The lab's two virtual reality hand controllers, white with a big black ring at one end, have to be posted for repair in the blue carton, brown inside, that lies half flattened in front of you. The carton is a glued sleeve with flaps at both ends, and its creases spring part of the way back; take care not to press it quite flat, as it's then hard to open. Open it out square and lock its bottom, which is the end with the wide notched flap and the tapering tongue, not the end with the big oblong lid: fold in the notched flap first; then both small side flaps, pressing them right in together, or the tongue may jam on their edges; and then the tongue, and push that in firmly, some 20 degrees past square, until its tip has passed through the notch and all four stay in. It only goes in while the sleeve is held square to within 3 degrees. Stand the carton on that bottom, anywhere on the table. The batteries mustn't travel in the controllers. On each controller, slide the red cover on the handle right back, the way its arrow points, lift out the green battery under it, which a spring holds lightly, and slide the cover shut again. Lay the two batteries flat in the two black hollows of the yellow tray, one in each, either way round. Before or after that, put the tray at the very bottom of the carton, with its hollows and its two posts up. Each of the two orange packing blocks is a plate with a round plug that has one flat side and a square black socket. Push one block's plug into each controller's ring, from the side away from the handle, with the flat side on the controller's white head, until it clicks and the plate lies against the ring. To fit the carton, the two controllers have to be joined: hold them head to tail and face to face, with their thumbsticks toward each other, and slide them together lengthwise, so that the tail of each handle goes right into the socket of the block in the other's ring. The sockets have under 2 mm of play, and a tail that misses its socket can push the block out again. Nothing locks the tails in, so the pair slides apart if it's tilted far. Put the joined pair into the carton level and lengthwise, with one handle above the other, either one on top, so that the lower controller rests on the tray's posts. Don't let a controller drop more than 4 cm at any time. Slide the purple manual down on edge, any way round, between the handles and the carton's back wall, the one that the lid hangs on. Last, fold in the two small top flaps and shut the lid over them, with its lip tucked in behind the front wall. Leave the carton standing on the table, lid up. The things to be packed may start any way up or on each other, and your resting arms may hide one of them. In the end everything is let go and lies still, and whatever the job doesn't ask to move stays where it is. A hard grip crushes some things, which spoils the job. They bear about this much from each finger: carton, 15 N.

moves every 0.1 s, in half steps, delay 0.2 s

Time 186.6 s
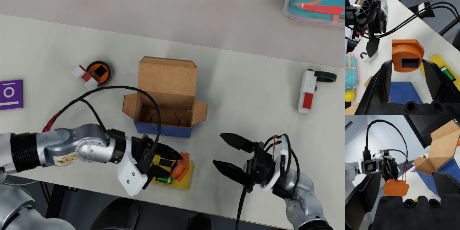C576 R524683277412479543523559577074e564668220 L501692271584551482449563441041e420663268

R542464472467502507500e504464455 L513522496527514530490
R541456468462500506500 L518524497532516533490
R535450470463498508500 L516528500532514535490
R533452468463498510500 L515530500532514533490
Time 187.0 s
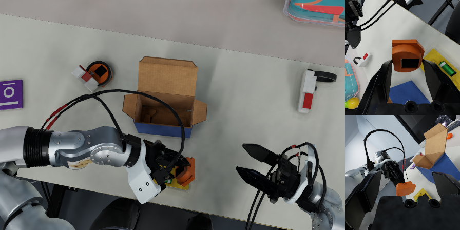C576 R533678272413487548525572565074e566661213 L504695269573566482434562456041e426662273

R533450470465498508500 L515530502532514533490
R525460485481500505500 L516530504532514533490
R513472496493500504500 L518530505534514532490
R507486502 L517530510534512532490
